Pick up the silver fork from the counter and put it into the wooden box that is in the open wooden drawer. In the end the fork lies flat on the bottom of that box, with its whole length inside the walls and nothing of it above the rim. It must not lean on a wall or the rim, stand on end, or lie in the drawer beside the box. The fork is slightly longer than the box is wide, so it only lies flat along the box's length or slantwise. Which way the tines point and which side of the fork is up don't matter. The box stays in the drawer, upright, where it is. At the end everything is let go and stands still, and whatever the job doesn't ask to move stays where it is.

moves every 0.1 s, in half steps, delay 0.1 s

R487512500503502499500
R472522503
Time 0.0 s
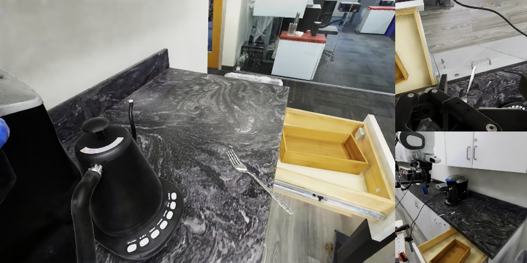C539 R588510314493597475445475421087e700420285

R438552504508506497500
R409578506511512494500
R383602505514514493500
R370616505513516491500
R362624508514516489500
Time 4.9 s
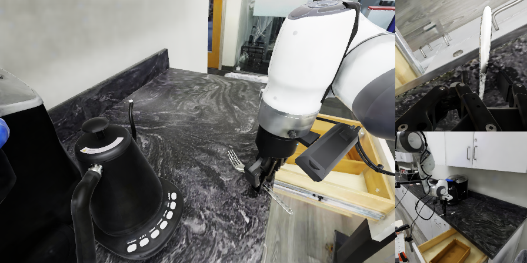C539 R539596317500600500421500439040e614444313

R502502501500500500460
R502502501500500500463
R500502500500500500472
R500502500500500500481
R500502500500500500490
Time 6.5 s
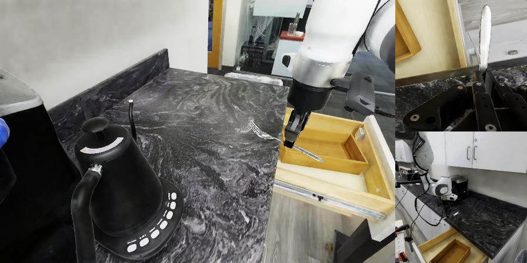C539 R562585341501600501443501418008e631431320

R659476599499450502492
R645476587498454504492
R628476575498458504492
R596478549498468504492
R569478532499474502492
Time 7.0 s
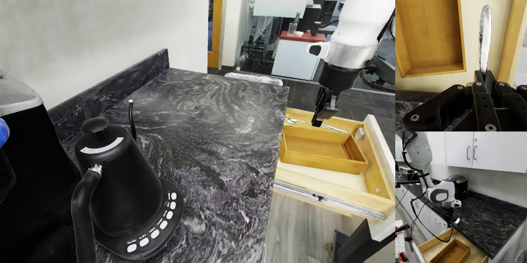C539 R588585361501600500467501405008e643427327

R540480510499484502492
R521480497499488502492
R513482491498492504492
R511482490498494504492
R512482493
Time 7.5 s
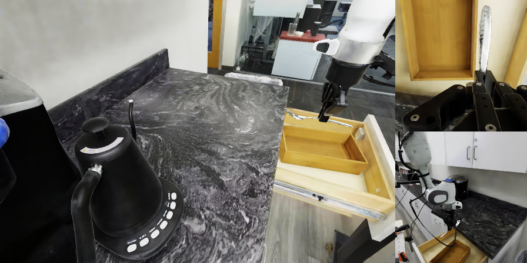C539 R594585365501600500475500403008e646426327

R513482495
R512484497
R508488497
R504494497
R501498498
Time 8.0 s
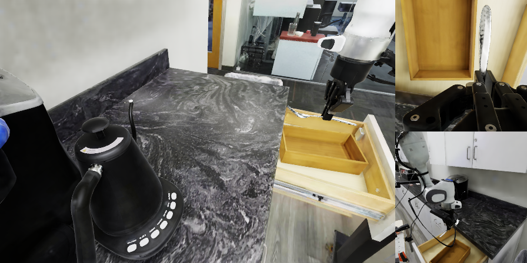C539 R595582364500600500476500403008e648425326

hold
R497504501
R497504501
R497504501
R497504501
R497504501
R497504501
R497504501
R497504501
R497504501
R497504501
R497504501
R497504501
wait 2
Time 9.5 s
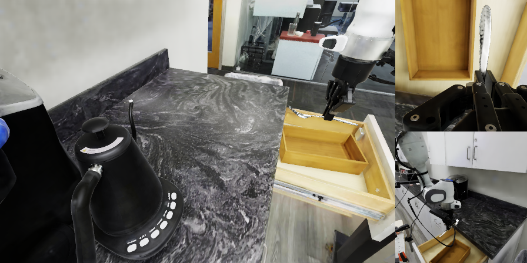C539 R596582364500600500476499403008e648424325

hold
hold
hold
hold
hold
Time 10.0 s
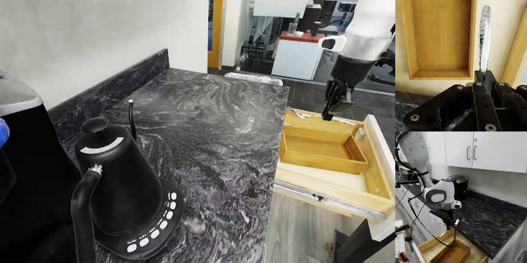C539 R595583364500600499476499403008e648425326

hold
R517500510
R534500522500500496492
R571508546
R603516568500498491492
R615552569498496490492
R610586562497496488492
R573622537497496492492
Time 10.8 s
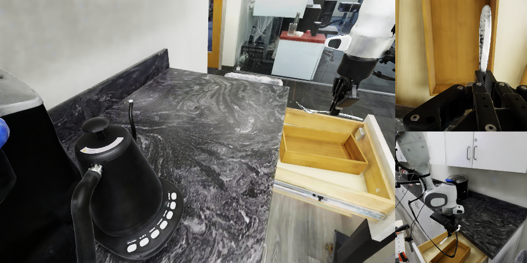C539 R608586374503600500474501403008e649427331

R535644519497494496492
R508650506498494499492
R493648501
R488634501
R489620504
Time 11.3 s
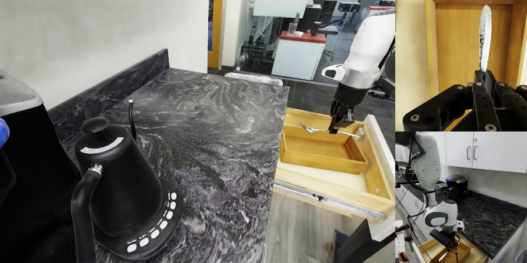C539 R617609377505600498476499403008e640441347

R490602507
R492590507
R492572507
R493560506
R493542506
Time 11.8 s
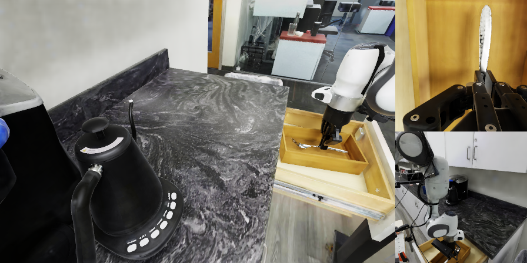C539 R616626377506600498477499403008e632457355

R494530504
R494516504
R495508502
R496502500
hold
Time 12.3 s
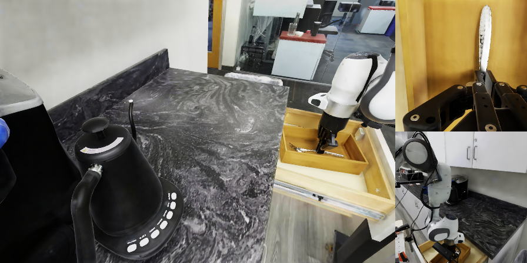C539 R616631377505600498477499403008e630462357

hold
hold
hold
hold
hold
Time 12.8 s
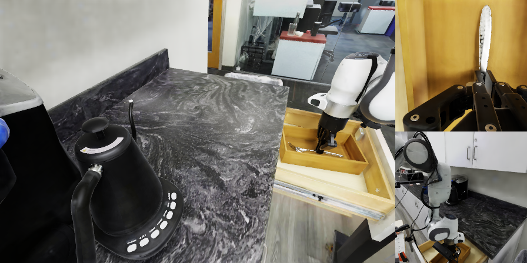C539 R615631377506600499476500403008e629462356

hold
R503498499500500500524
R503498499498500499524
R503498499498500499523
R501498498498500499514
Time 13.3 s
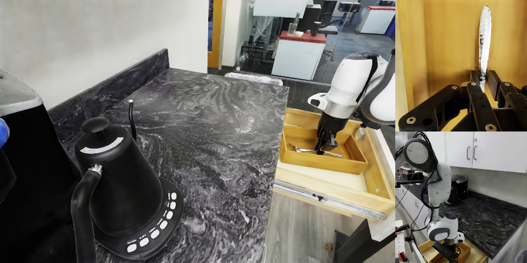C539 R615631378506600499477500403022e629462356

R501482498498500499505
R501468498
R501426498
R504386497
R505340494
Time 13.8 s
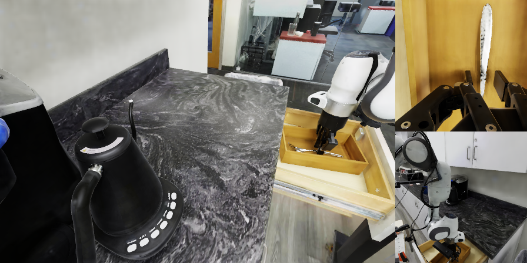C539 R614628378505600499477501403033e630459355

R509308491
R511306485
R517318483
R520358481
R523394480
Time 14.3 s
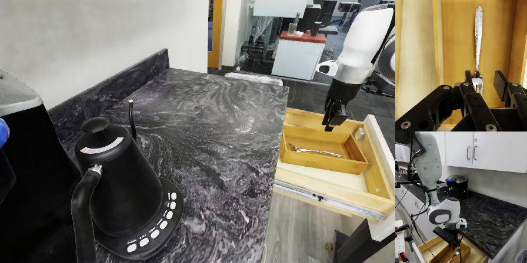C539 R613601380505600500475501403033e642438344

R520436481
R516464481
R512480484
R510486487
R510488489
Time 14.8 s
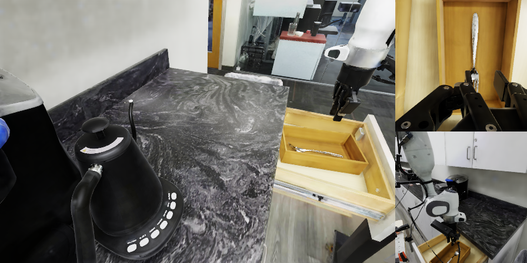C539 R614592379506600500475501403033e649430337

R509486491
R508486493
R504488495
R502492496
hold
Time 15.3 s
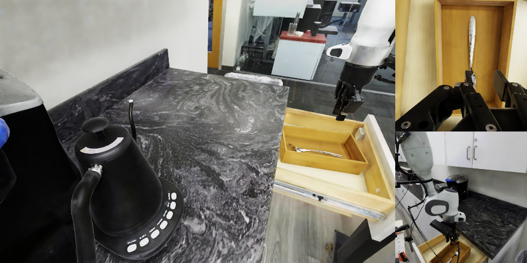C539 R615591378506600498476500403033e650429336

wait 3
R499504502
R499504502
R499504502
R499504502
R499504502
R499504502
R499504502
R499504502
R499504502
R499504502
R499504502
R498502504
R498502504
R498500504
R497500505
R498500504
R496500503
hold
hold
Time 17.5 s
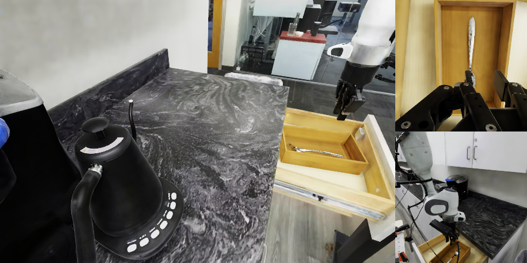C539 R615591377506600498477499403033e650428335

hold
hold
hold
hold
hold
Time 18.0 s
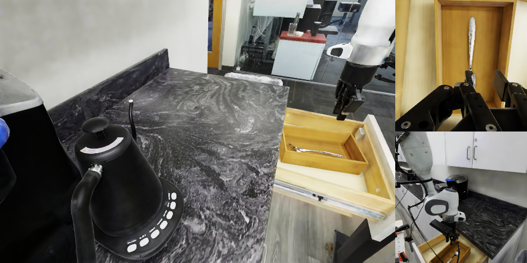C539 R615591378506600498477499403033e650428335

hold
hold
hold
hold
hold
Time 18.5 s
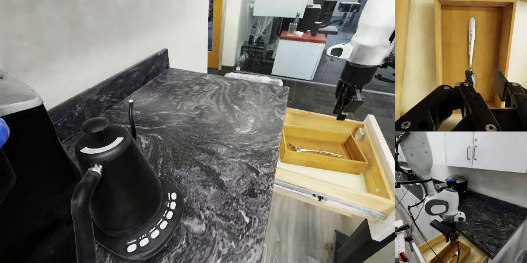C539 R615591378506600498477499403033e650428335

done
